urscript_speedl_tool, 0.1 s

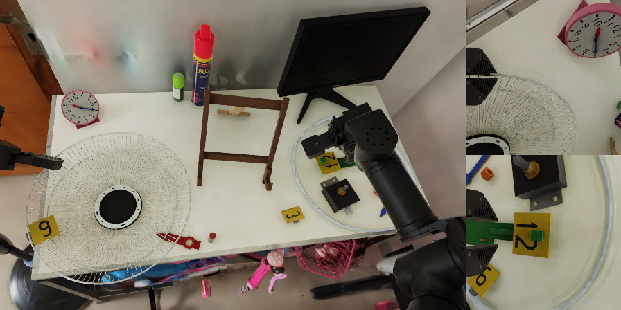R 467 807 467, 42 89 15, -32 -1 95, 32. L -361 844 389, 55 80 26, 79 -39 -47, 3. Camera 893, 13 87 47, 99 -14 0

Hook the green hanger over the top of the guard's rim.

speedl(in_tool([-0.022, -0.008, 0.022, 0.04, 0.05, 0.06]), a=5) # right
rq_move(179) # right
speedl(in_tool([0.000, 0.000, 0.000, 0.00, 0.00, 0.00]), a=5) # left
rq_move(255) # left
